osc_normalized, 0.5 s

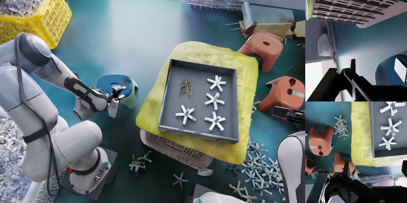R 349 -356 785, 49 0 -87, -2 100 -1, 88. L 455 357 293, 82 -35 -44, -43 10 -89, 69. Camera 6 3 1322, 40 13 -91, 35 -94 1

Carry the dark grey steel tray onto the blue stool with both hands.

[0.082, 0.035, -0.248, -0.002, 0.128, 0.041, -0.83, 0.228, -0.364, 0.537, 0.381, 0.252, -0.715, -0.22]
